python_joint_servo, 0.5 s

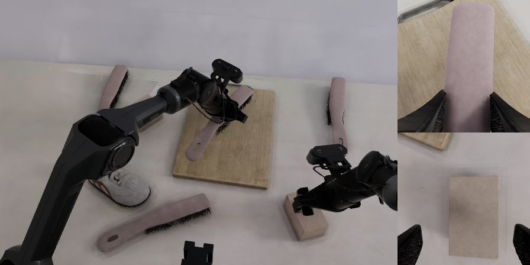R joints 2 81 -38 27 38 -38, 260 -228 98, 25 29 -93, 37 -91 -18, 83. L joints -31 133 -114 1 37 0, 513 -13 90, 49 -29 -82, -52 -85 0, 36. Camera -222 -38 885, 63 8 -77, 13 -99 0
right.servo_j([0.039, 1.420, -0.658, 0.466, 0.667, -0.655])
right.gripper.move(0.083)
left.servo_j([-0.541, 2.325, -1.994, 0.010, 0.644, -0.008])
left.gripper.move(0.036)

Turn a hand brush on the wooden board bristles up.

left.servo_j([-0.534, 2.379, -1.944, -0.046, 0.542, 0.081])
left.gripper.move(0.000)
